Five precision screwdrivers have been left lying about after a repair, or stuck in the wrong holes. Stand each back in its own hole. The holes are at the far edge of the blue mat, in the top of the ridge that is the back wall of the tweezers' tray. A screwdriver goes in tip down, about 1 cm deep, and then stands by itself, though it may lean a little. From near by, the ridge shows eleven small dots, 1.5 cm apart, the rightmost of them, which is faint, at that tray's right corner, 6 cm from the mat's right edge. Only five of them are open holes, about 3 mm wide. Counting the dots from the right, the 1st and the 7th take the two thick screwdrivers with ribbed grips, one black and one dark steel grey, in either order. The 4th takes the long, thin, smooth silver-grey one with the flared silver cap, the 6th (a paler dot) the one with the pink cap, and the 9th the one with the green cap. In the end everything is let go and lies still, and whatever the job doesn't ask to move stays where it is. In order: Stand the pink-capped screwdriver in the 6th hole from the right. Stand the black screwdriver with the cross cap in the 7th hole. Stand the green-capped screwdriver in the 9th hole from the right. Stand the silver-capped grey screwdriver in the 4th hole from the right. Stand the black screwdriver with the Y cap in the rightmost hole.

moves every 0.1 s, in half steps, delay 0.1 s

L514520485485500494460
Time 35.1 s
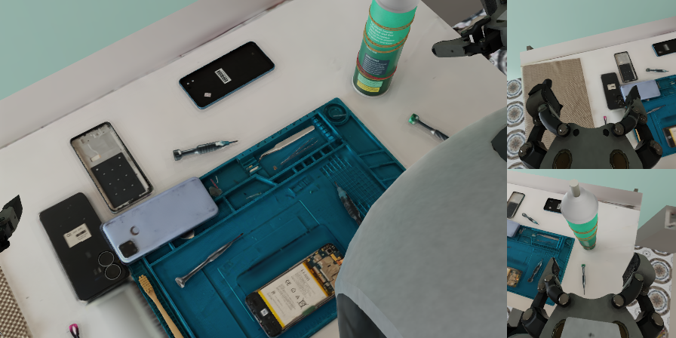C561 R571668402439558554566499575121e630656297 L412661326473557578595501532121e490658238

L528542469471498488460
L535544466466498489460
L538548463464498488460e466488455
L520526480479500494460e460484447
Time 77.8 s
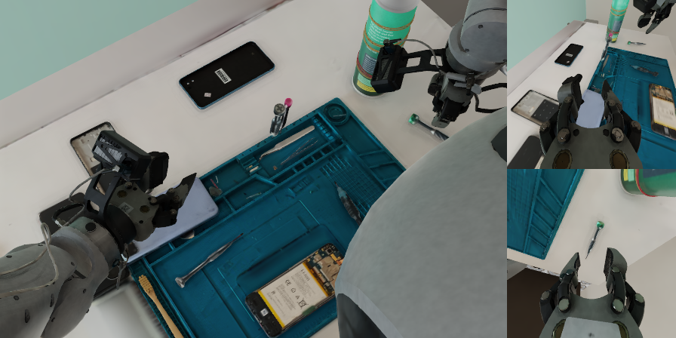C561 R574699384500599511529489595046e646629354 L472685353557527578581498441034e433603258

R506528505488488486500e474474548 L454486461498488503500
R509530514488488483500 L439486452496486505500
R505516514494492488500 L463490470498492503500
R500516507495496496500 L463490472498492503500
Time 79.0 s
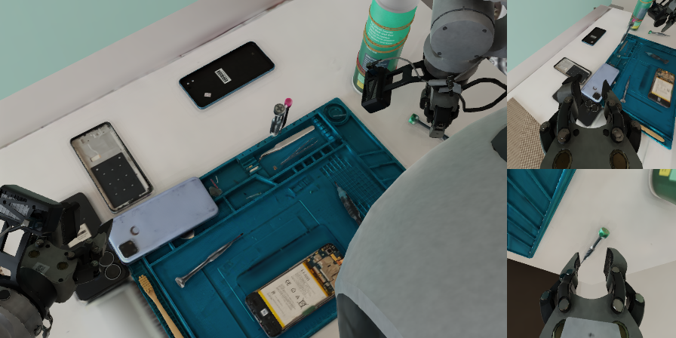C561 R576709385512599499517499598046e639624364 L446679332537537585592500460034e431593229

L462488467498490503500
L458490466498490503500
L466490472496492502500
Re498478513 L473492480498494503500e511498466
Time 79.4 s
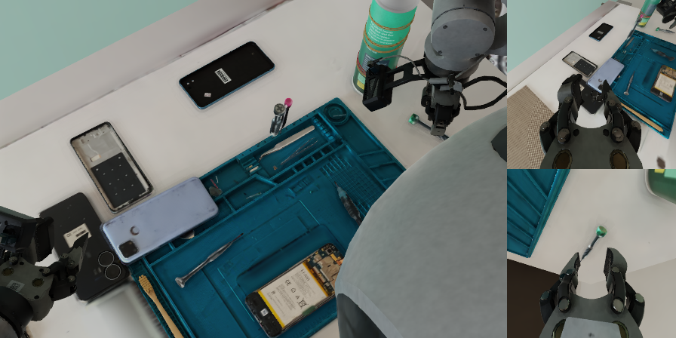C561 R576709385512599499518499598046e639622365 L439677326531540586594500466034e433591222

Re499476514 L479492484499494502500
R502498504 L484494485
L485496486500496500500
L486496489
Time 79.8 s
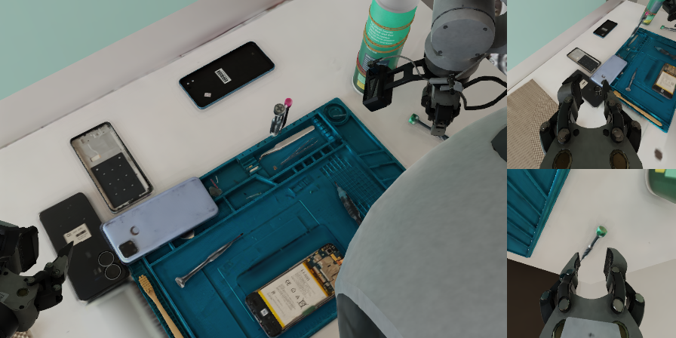C561 R576709385512599499518499598046e639620367 L436676323529541587595500468034e434591218

L487496490499496502500
Re497482510 L486496492
Re499480512 L488494493
R502498504 L488494493
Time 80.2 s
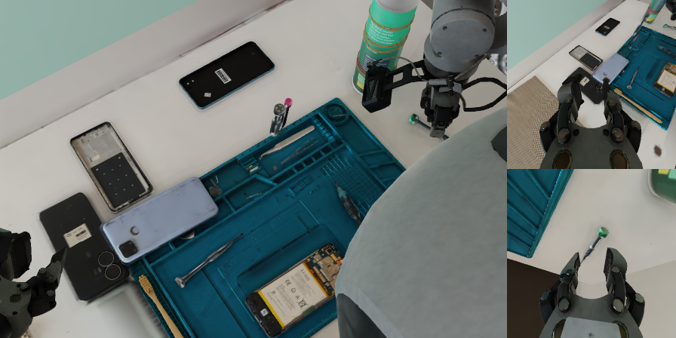C561 R576709385512599499518499598046e639619367 L434676321527542586595500470034e435590216

L488496493
L492496497
L494496498
L496498499
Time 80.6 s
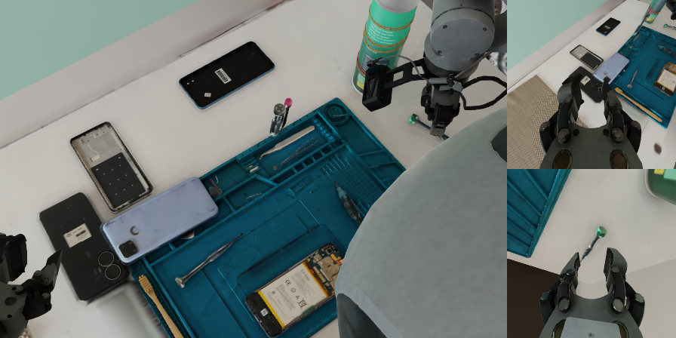C561 R576709385512599499518499598046e639618368 L433676321527542587595501470034e435590216

L496498499
L496498499
hold
hold
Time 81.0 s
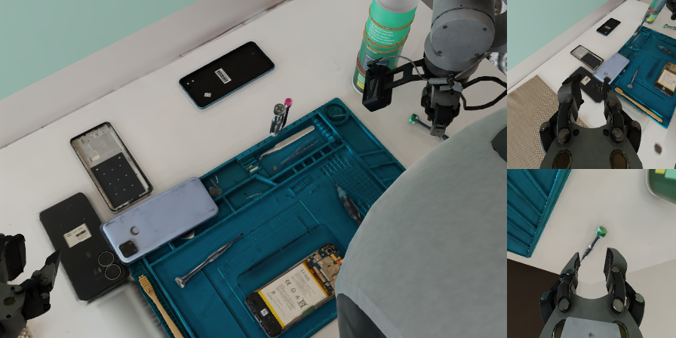C561 R576709385512599499518499598046e638618368 L433676321527542587595501470034e435590216

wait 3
R501504498
R501508498
R501512498
R500514497
R498514496
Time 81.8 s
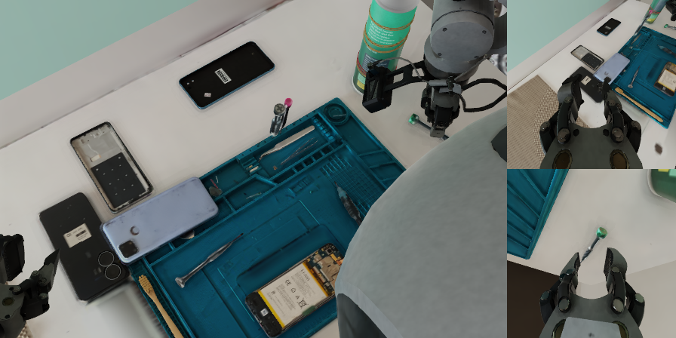C561 R576711385512599499518499598046e638618368 L433676321527542587595501470034e435590216

R500512497500498500500e495492506
R500512497e494490508
R502508501
R500508500
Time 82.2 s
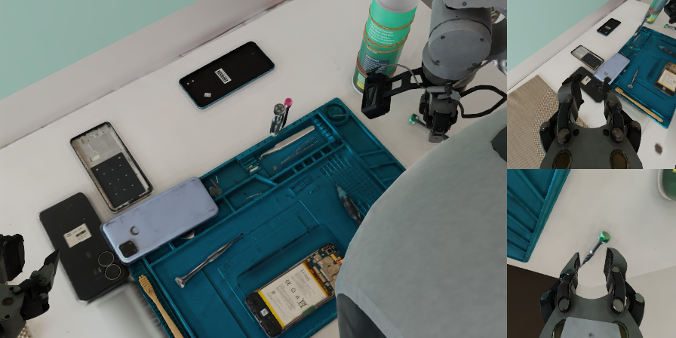C561 R576713385512599499517499598046e637618369 L433675321527542587595501470034e435590216

R498510499
R498510499
R498508499
R498506499
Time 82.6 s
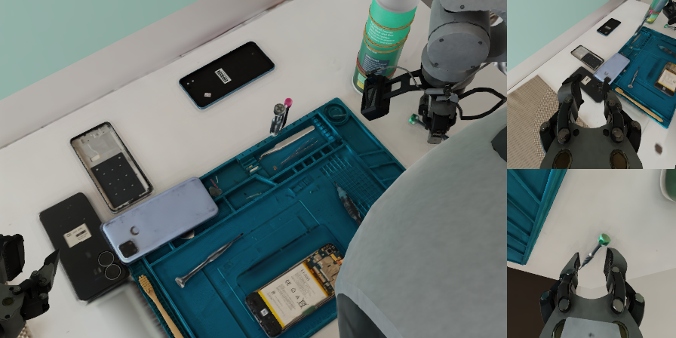C561 R576715385512599499518499598046e637618369 L433675321527542587595501470034e435590216

R500506497
R501506498e495490506
R500506500e494490508
R500500500
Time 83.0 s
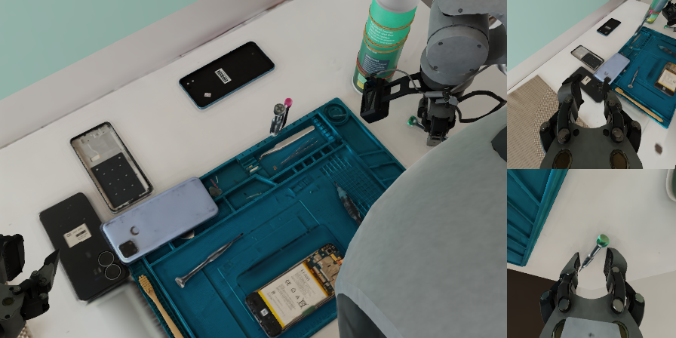C561 R576716384512599498517500598046e636618370 L433675321527542587595501470034e435590216

hold
hold
hold
R500500500500500500460
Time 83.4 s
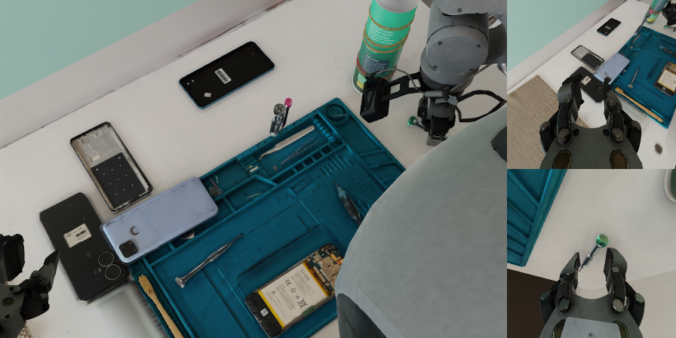C561 R576716384512599499518499598046e636617370 L433675321527542587595501470034e435590216

R500502500500500500460
R500502500500500500468
R500502500500500500487
R500502500500500500491
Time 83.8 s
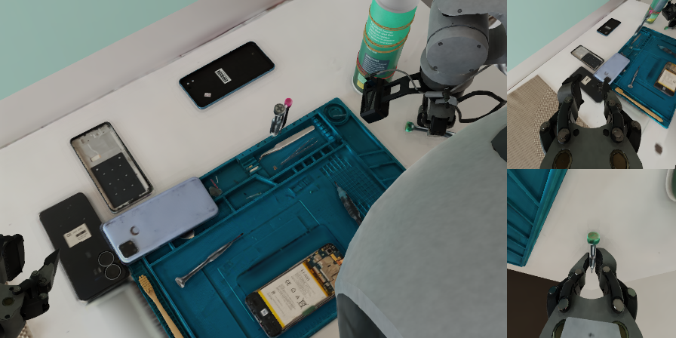C561 R576716384512599499518499598010e636617370 L433675321527542587595501470034e435590216

R500500500500500500491
R496472499500500507491
R491442498502500514491
R482430504515506516491
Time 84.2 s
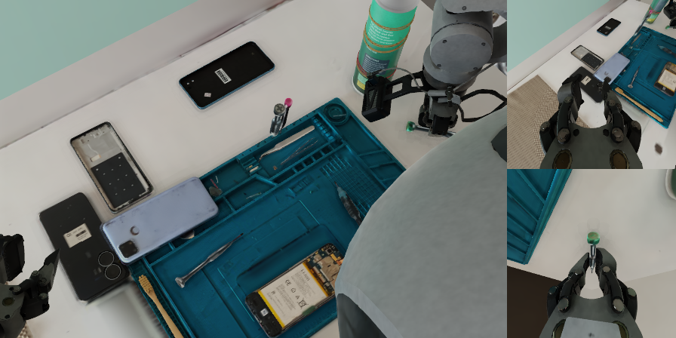C561 R575711384507600499517500598010e639615369 L433675321527542587595501470034e435590216

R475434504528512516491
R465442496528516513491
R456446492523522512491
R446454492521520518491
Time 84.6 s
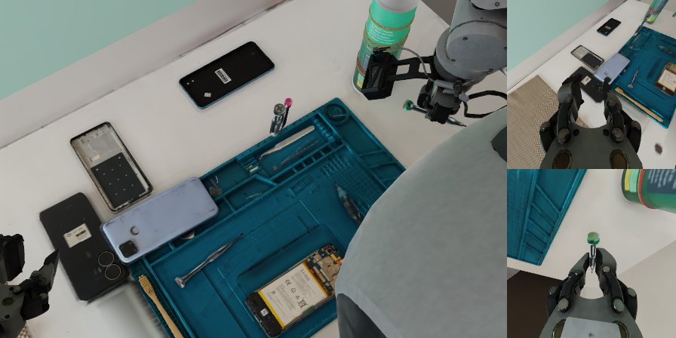C561 R569700384500598518532483593010e643611368 L433675321527542587595501470034e435590216

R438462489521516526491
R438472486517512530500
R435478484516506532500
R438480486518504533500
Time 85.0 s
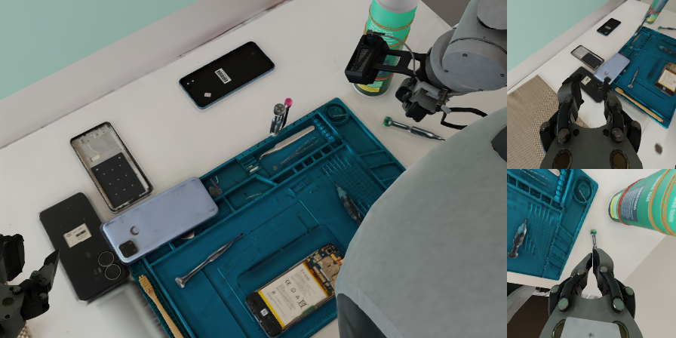C561 R556693383482593533546478586000e643612367 L433675321527542587595501470034e435590216

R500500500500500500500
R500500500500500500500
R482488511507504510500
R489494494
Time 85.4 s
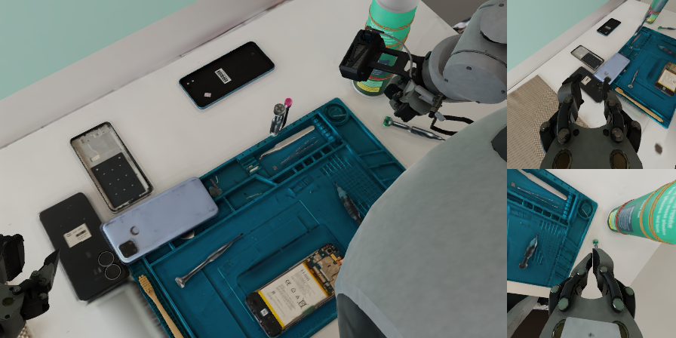C561 R553692383476590537548478585000e643613367 L433675321527542587595501470034e435590216

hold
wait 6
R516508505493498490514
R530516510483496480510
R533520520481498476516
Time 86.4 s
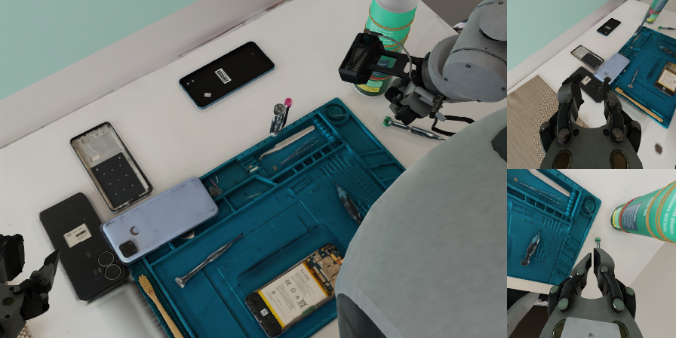C561 R556694382483594529545481587010e642613368 L433675321527542587595501470034e435590216

R532522521484498475510
R527526518482496477516
R525530514481498476511
R519532512482498477511
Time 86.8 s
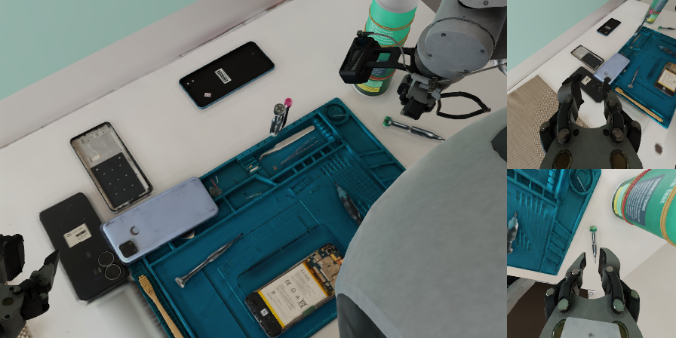C561 R563699385500599516540486590028e637614370 L433675321527542587595501470034e435590216

R510532507484498481506
R509526504488498483500
R505516504493498492500
R502514501497500498500e487488510
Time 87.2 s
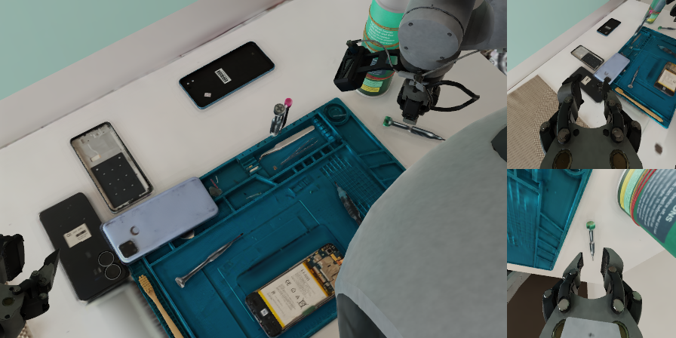C561 R564704386511599507537490592034e631617373 L433675321527542587595501470034e435590216

R504516501e489486512
R505512506501498496500
R504512505498498496500
R503514502
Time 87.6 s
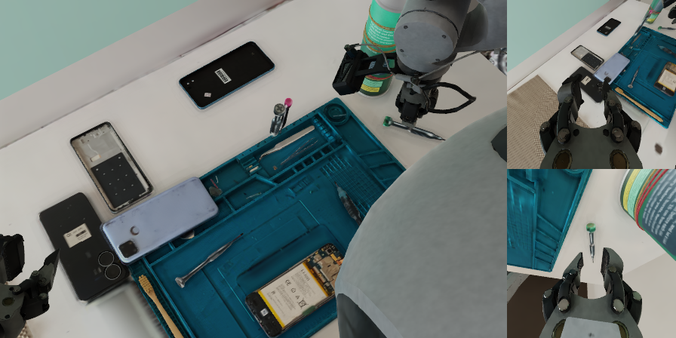C561 R565706386512599506537490593034e629616374 L433675321527542587595501470034e435590216

R504514501498500496500
R504514498e488492509
R504510498e491488508
R505502504
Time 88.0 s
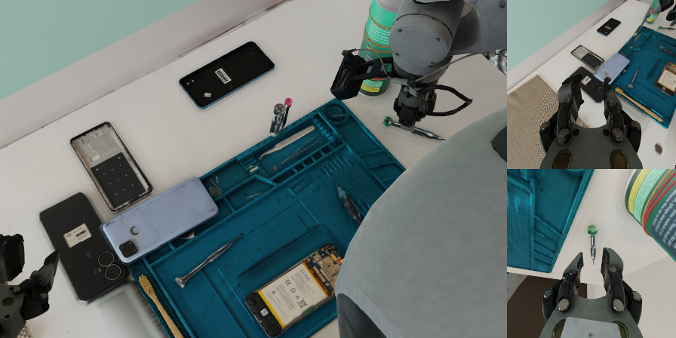C561 R565708386514599504536491593034e628615375 L433675321527542587595501470034e435590216

R502500504
hold
R503502502
R504504501
R502502501
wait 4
R501506498
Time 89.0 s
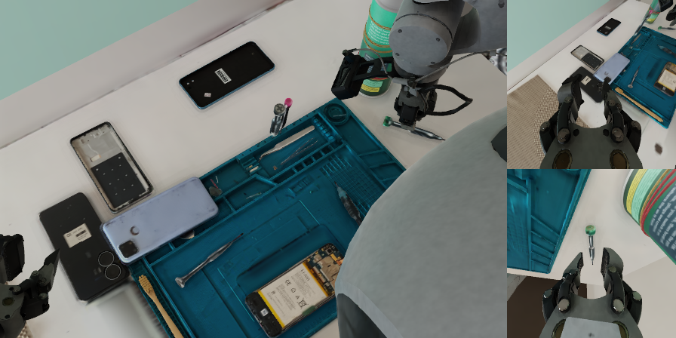C561 R565709386514599505537491593034e628615375 L433675321527542587595501470034e435590216

R503510500
R503512500
R501512498500498500500
R501512498
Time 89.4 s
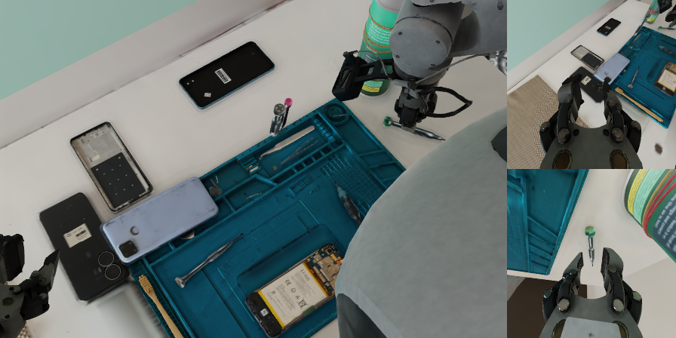C561 R566710386514599505536491593034e627615375 L433675321527542587595501470034e435590216

R503512500500496500500e492490507
R502512501e490488507
R500510503
R497510500
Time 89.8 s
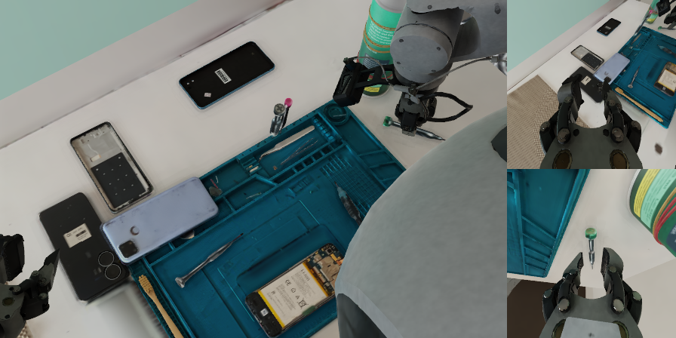C561 R566713386514599505535490593034e626614376 L433675321527542587595501470034e435590216

R498508499
R501510498
R500510500
R500508497
